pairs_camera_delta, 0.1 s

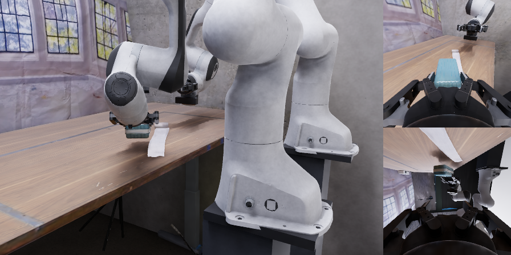R -77 -144 1210, -40 20 -90, 92 9 -39, 85. L -165 -14 1025, -5 21 98, 100 -1 6, 69. Camera 313, 0 -97 -23

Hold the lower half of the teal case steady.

R: position x=+0 y=+0 z=+0 grip=+1 | L: position x=-1 y=+21 z=+5 rotation rx=+0.1 ry=-1.5 rz=-0.4 grip=-40
